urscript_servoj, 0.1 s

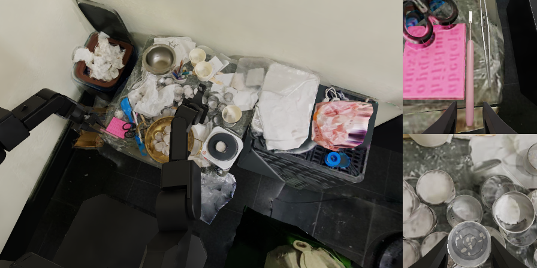R joints -50 -10 30 -28 -23 -25 41, 661 -44 36, 57 -3 -82, -5 -100 0, 37. L joints 47 -42 -64 53 -9 -67 30, 431 282 12, -4 -67 -74, -100 6 0, 24. Camera 293 -206 1062, 25 10 -96, 38 -92 0
servoj([-0.8782, -0.1760, 0.5204, -0.4850, -0.4051, -0.4435, 0.7120]) # right
rq_move(160) # right
servoj([0.8258, -0.7316, -1.1257, 0.9207, -0.1556, -1.1745, 0.5278]) # left
rq_move(193) # left

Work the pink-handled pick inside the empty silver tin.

rq_move(176) # right
rq_move(198) # left
